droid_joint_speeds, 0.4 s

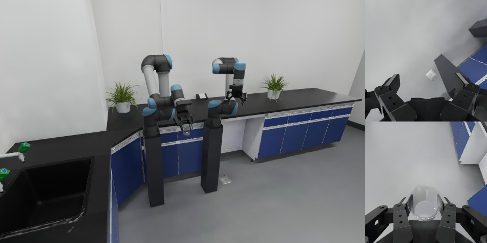R joints -179 -96 133 -171 -90 0, 509 -150 263, 70 2 -71, 3 -100 0, 42. L joints -204 -117 116 -90 -90 19, 329 299 316, 1 -1 -100, -68 -74 0, 85. Camera 1490 -500 757, -87 29 -39, 31 95 0

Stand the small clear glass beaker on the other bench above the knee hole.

[0.17, -0.24, 0.24, 0.00, 0.01, -0.01, 0.98, 0.00, 0.00, 0.00, 0.00, 0.00, 0.00, 0.00]
